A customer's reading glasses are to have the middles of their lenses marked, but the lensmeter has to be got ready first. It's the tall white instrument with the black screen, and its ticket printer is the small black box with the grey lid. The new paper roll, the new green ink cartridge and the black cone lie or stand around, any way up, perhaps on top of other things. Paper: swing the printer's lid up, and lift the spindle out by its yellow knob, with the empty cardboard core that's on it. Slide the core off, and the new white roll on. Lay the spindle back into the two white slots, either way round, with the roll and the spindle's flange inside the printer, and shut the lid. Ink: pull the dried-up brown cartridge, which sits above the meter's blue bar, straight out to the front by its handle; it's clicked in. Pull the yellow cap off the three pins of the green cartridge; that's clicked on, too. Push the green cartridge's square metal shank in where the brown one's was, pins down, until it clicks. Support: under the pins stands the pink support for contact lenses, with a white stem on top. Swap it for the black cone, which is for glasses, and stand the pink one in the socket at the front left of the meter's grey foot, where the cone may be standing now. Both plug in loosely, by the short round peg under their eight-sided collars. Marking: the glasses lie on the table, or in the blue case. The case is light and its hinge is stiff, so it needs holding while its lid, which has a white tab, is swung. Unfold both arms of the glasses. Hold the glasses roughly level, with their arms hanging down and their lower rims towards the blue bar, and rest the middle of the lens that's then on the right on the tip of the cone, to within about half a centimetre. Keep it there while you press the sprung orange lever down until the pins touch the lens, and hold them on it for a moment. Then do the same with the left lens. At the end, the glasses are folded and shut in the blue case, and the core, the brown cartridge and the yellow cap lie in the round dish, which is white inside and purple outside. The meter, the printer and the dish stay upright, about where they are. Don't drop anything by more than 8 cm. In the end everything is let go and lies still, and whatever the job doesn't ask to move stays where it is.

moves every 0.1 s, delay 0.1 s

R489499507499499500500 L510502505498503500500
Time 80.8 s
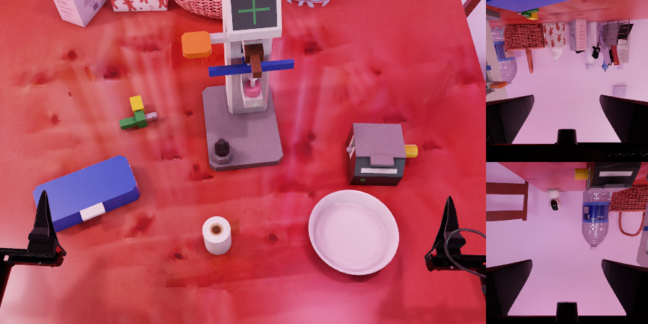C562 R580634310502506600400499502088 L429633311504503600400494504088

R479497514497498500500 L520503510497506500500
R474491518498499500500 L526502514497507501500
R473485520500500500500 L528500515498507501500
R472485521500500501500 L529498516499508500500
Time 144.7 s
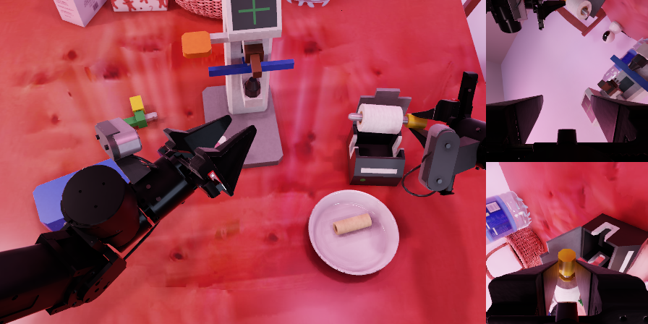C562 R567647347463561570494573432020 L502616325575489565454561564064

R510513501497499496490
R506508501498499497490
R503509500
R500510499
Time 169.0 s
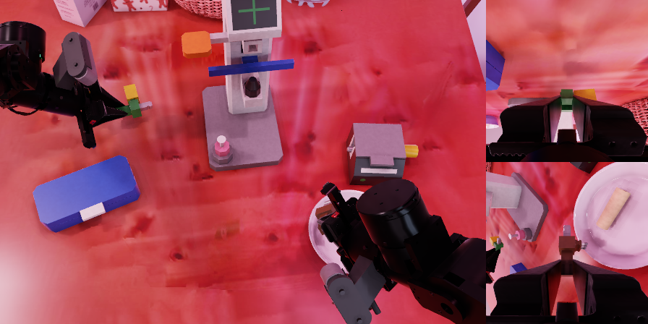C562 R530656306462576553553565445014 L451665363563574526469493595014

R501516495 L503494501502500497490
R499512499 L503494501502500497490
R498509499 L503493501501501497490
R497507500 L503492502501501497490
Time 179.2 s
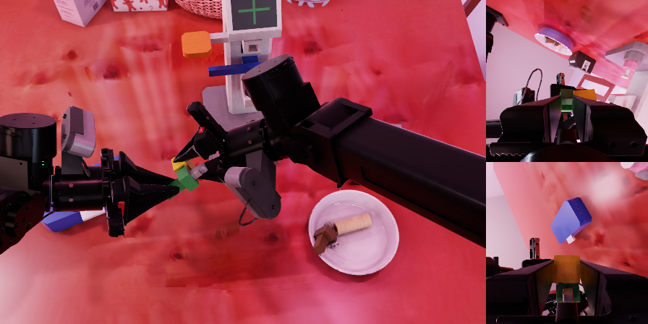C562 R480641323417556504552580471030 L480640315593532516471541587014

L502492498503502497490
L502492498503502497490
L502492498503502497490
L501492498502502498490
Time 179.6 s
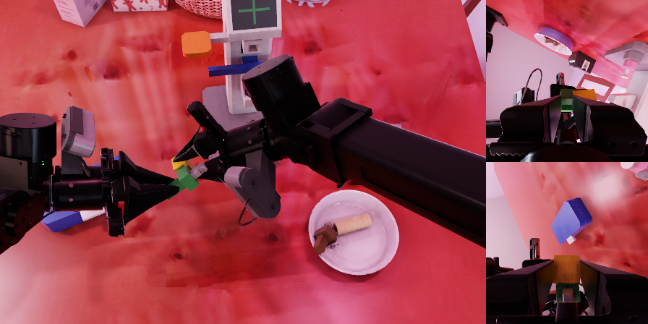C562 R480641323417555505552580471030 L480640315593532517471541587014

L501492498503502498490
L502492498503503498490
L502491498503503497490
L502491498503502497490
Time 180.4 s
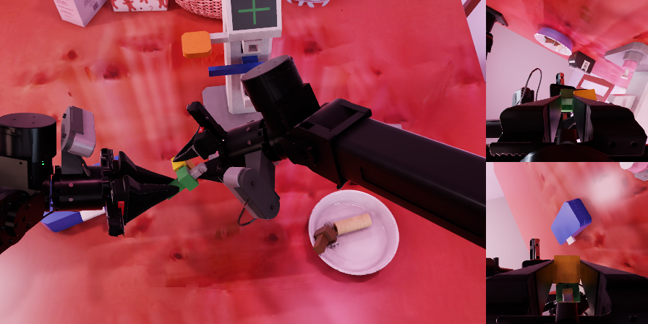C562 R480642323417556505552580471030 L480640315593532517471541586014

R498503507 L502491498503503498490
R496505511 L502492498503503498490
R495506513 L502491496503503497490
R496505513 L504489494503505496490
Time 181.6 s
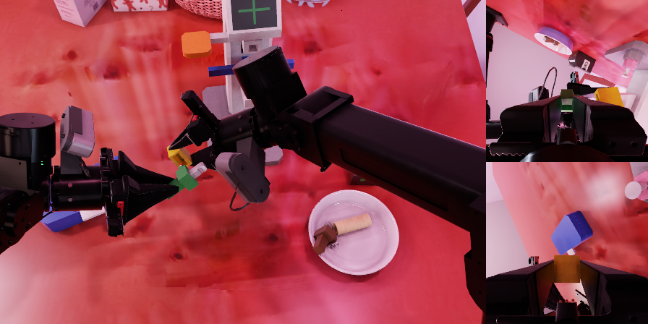C562 R478645330417556505552580470030 L480640315593532517471540587014

L502493498502502498490
L502493498502502498490
L501493498502502498490
L501493498502502498490
L501495499
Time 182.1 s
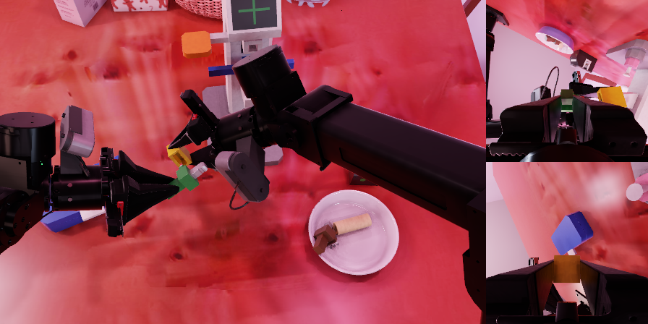C562 R478645331417556505552580471030 L481639315594531516472540587014

L501496499
L500497499
L500497499
L501497499
L501497499
L500497499
L500497499
L500497499
L501497499
L501497499
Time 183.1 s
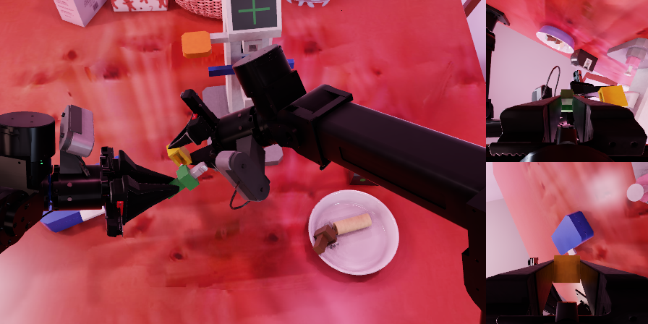C562 R478645331417556505552580471030 L481638315594530516473540587014

L500497500
L500497500
R511503497501500495490 L500497500
R523506493503500491490 L501498499
R534507491505501487490 L501498499
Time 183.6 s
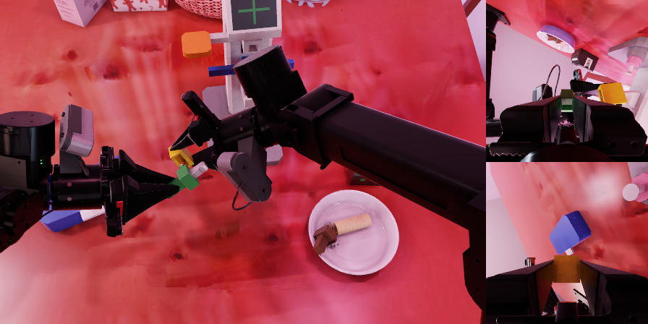C562 R481646330420559505556578472030 L481638315594530515473540588014

R538509490506501484490
R533509491505501486490
R534509490505501486490 L504496503497497496490
R537510490506501485490 L508494507494494492490
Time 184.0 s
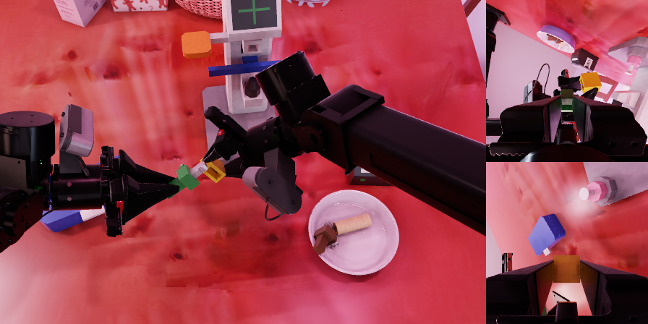C562 R493649326430571509568569476030 L481638315594529516473541587014

R533508491505501486490 L508494508494493492490
R534508491505501485490 L508494510492491492490
R537509489506501484490 L510494511491490491490
R535508491505501486490 L509494510492491492490
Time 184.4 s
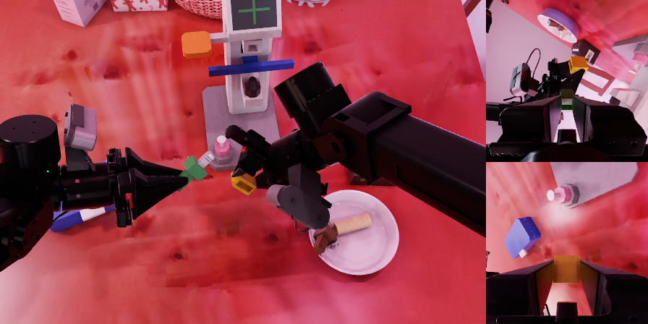C562 R505651322444582514579558479030 L485636317595521522470552580014

R535508491505501486490 L508493510492491492490
R538509490505501485490 L509493511491490491490
R535508490505501486490 L508495510491491492490
R536508490505501485490 L508494511491491491490
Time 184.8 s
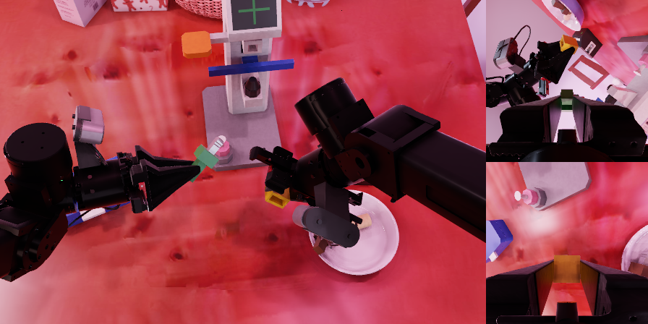C562 R517654318458589519587545481030 L489634320594514529468563571014

R538508489506501484490 L508494511491490490490
R535507491505501486490 L507495510492491491490
R536507491505501486490 L507493510492490491490
R538507490506501485490 L509493511491489491490
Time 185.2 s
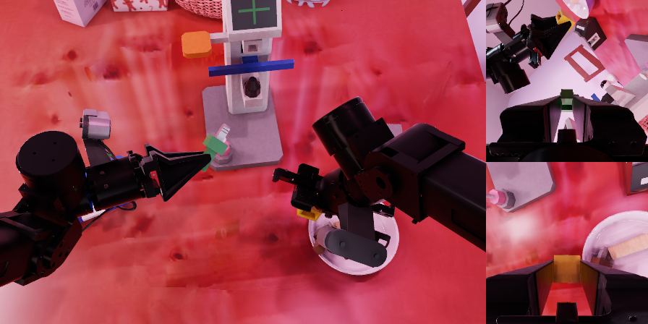C562 R528656315473593524593532482030 L492632323592508537469573561014

R535506490505501485490 L507495510492490492490
R536506490505501485490 L507495511491490491490
R539507490506501484490 L508493512491490490490
R536506491505500486490 L507493511492491491490
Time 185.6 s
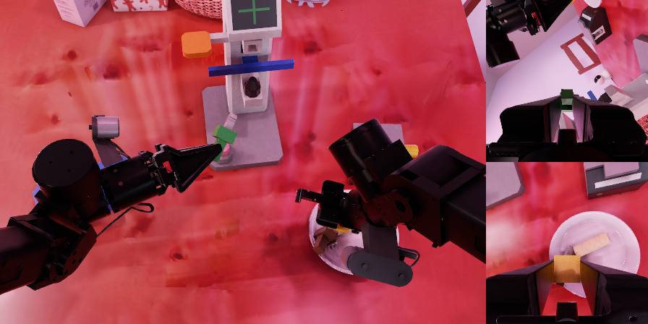C562 R541659310490595530597516483030 L496630326588504546471583548014

R531512492504500487490 L508491512492489490490
R528518492504500488490 L510491514490488488490
R519524495503500492490 L511491516488486487490
R509526500503500496490 L510491516487486487490
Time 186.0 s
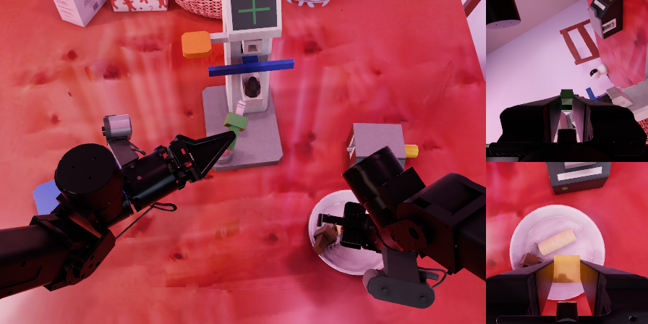C562 R550666307502595532599504483030 L501627330582500557477591534014

R503522503503500498490 L510491515487486487490
R503517502 L510493516487486487490
R503508501 L510494516487486487490
R503503500 L510495515486486487490
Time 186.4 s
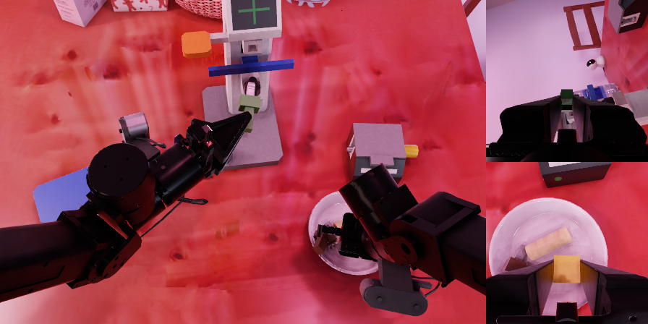C562 R550672307502594533598504483030 L506624335572497569488598516014

R503501500 L508496518487487488490
R503501499 L505497520489488490490
R504501499 L502500515492492493490
R504501499 L499502513496495497490
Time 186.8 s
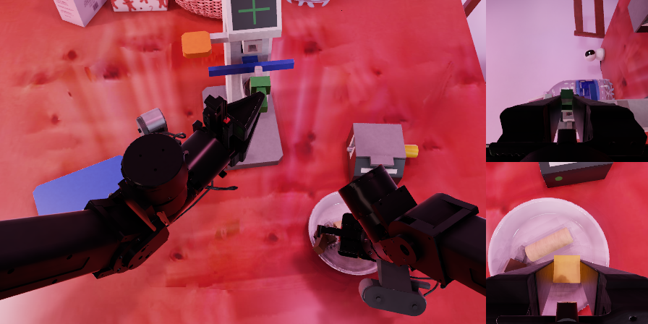C562 R550673308502594534598504483030 L509621341562498578499600503014

R504500499 L497503513498498499490
R504500498 L497503512
R504500498 L497502511
R504501498 L499502507
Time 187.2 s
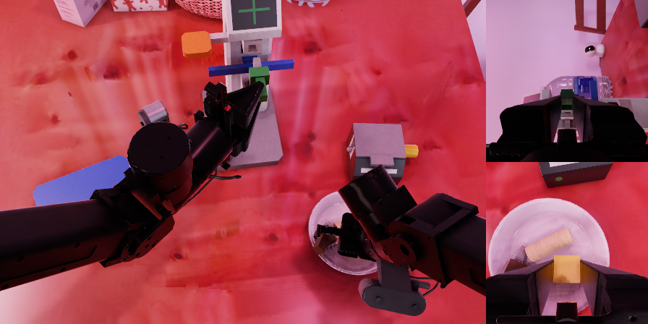C562 R550673308502594534598504483030 L509622345561499579500600501014

R504500498 L499502507
R504500498 L498502508
R504500499 L498502509
R504500499 L498502507
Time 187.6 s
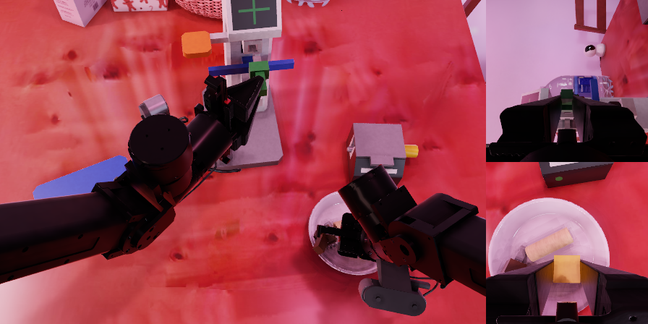C562 R550673308502594534598504483030 L508621347561499579500600501014

R504500498 L499502504
R504500498 L499502502
R504500499 L499502502
R504500499 L499502502
R504500498 L499502502
R504500498 L499502502
R504500499 L499502502
R504500499 L499502501
R504500498 L499501501
R504500498
R504501498
R504500499
R505500499 L499501501
R504500499
R504501498
R504500498500500498514
R504500499500500498512
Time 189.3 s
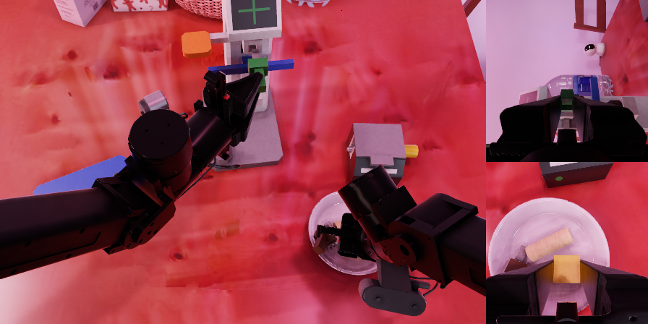C562 R550673308502594534599504483030 L508622348561499579500600501014

R504500499500500498510
R504500499
R504500499
R504500499
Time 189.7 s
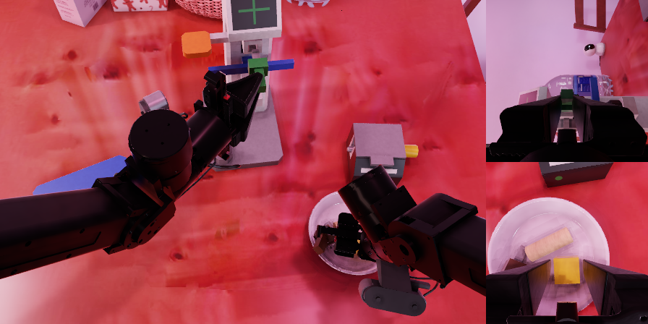C562 R550673308502594534599504483040 L508622348561499579500600501014

R503490497
R503480495
R495468492500498499500
R488464490499496498500
R478478487497493498500
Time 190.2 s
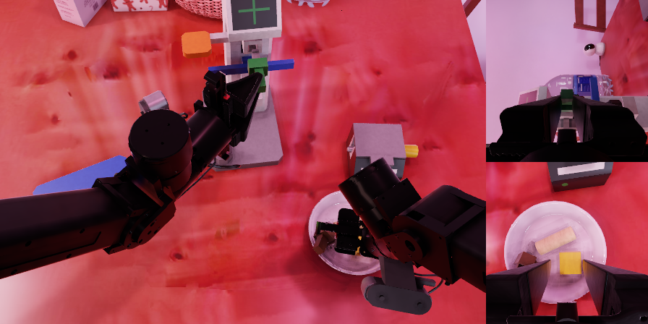C562 R546663306500594533599504487040 L508622348561499579500600501014

R472494486495492497500
R470502487495491497500
R474507490497493498500
R479512492497495499500
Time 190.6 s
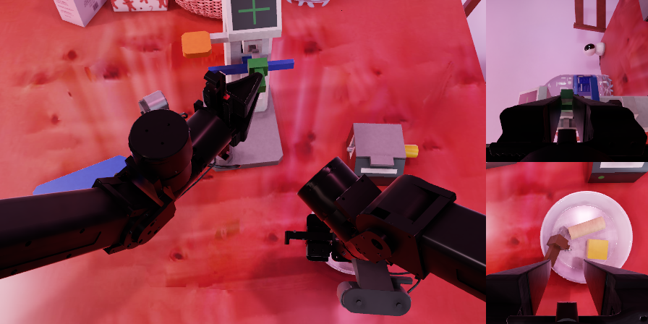C562 R535662302499596528600501499040 L508622348561499579500600501014

R492515496
R501514501
R511509503
R516505504
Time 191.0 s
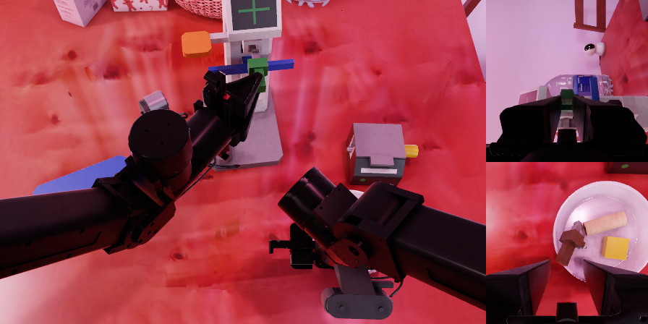C562 R534667302498596526600502500040 L508622348561499579500600501014

R516500505
R516498504
R511485501
R506472499
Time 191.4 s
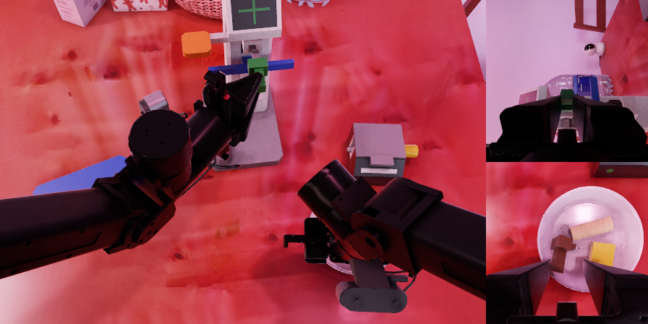C562 R538666304498596526600502499040 L508622348561499579500600501014

R503468498
R504472497
R505485496
R504494497
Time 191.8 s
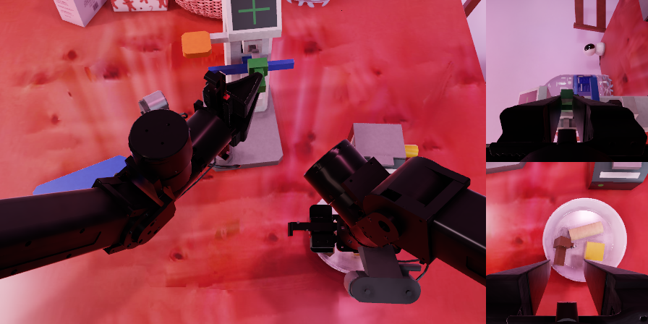C562 R538655304498596527600502500040 L508622348561499579500600501014

R504499498
R503499499
R503499499
R502499499
R502499499
R502499499
R502499499
R502499499
R502499499
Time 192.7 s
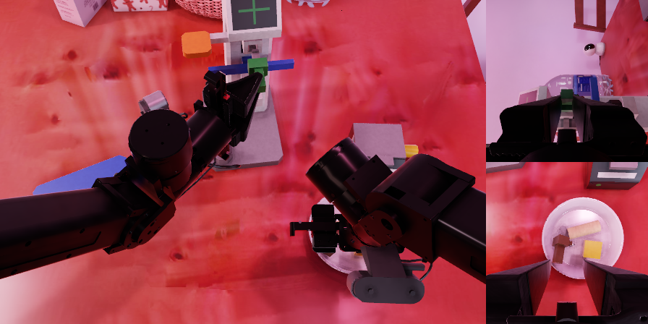C562 R539655304498596526600502500040 L508622348561499579500600501014

hold
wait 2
L499500502
L498500504500499500490
L498500503
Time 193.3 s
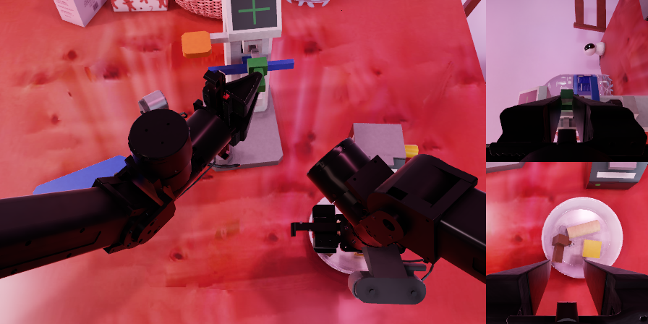C562 R539655304498596526600502500040 L508622349561499580500600501014

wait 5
L500500502
L500500504
L499500505
L499500504
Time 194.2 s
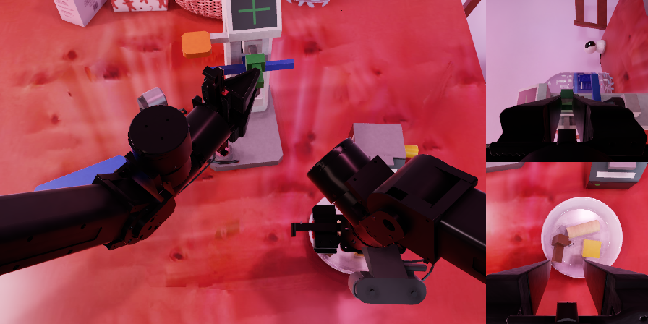C562 R539655303499596526600502500040 L507622350560499580500600501014

L500500502
hold
hold
hold
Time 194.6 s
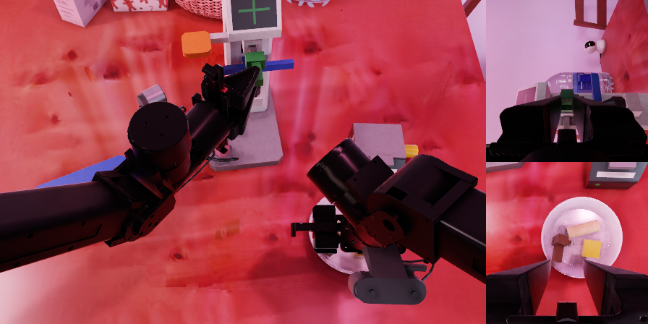C562 R539655303499596526600502500040 L507622351560499580500600501014

L500500504
L499500507
L499500507
L499500507
L499500507
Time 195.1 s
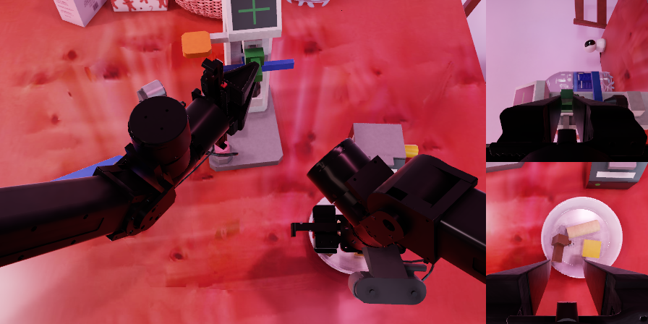C562 R539655303499596526600502500040 L507622353561500580500600501014

L499500508
L499499505
hold
hold
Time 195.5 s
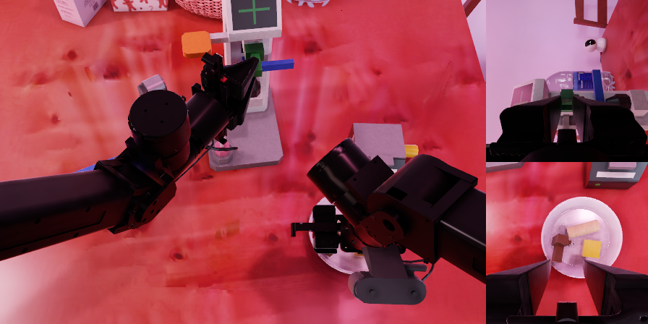C562 R539655303499596526600502500040 L507622355561499580500600501014

hold
L499500501500500500523
L499500501500500500523
L500500501500500500518
L501501499
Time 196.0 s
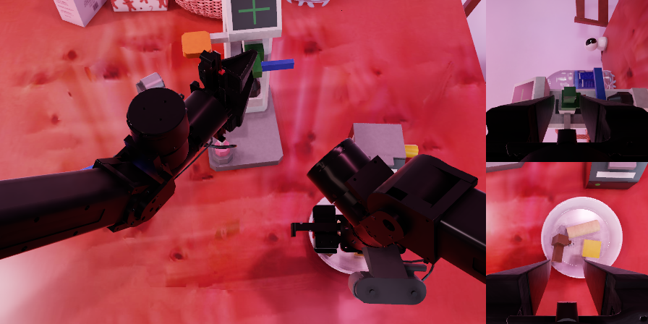C562 R539655303499596526600502500040 L506621356560499580500600501036

L501502498
L501502498
L501502498
L501502498
L501502498
L501502498
L501502499
R489502501500501504500 L494502490
R477503503499503507500 L488502480
R466504505498505511500 L481502476502502502500
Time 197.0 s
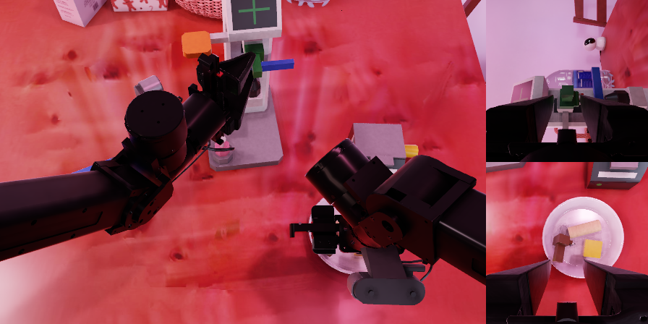C562 R536656304497597526600503500040 L504623353560500580499600500036

R459503505498506514500 L477501477505503504500
R460502505498506514500 L478502480505504506500
R460502505498507514500 L478502484507505508500
R458502506498507514500 L476504486509507510500
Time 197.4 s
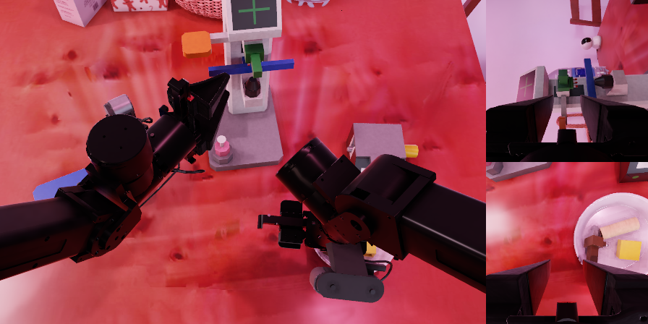C562 R523658305485596525598517493040 L495624346563500578494600505036

R459502505498507514500 L477506487510507511500
R458502505498507515500 L478505487510508512500
R457502506497507515500 L477505486510508512500
R457501506497507515500 L477506486510508511500
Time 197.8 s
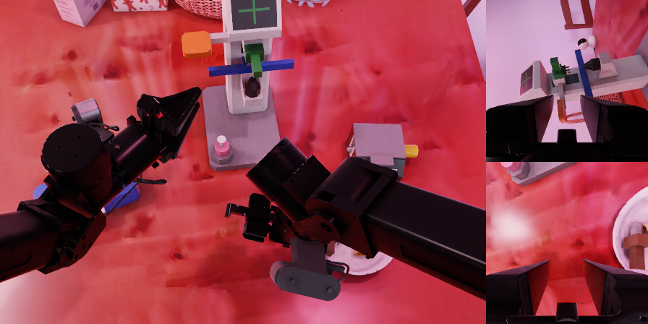C562 R509660307472593524594532485040 L485627342568501573481597516036

R457501506497507515500 L478507486510508511500
R456501505497507515500 L477507486510508512500
R458501505498507515500 L479506486510508511500
R457500506498506515500 L478509485510508512500
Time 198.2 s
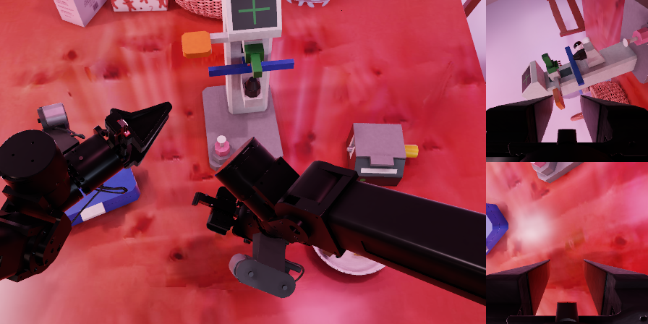C562 R495661309461588525586545477040 L475630339573503568470591528036

R456500506497507515500 L477510485510508512500
R457500506497506515500 L478509486510508511500
R457501505497506515486 L479511486509508511500
R456500506497506516486 L477512485509509512500
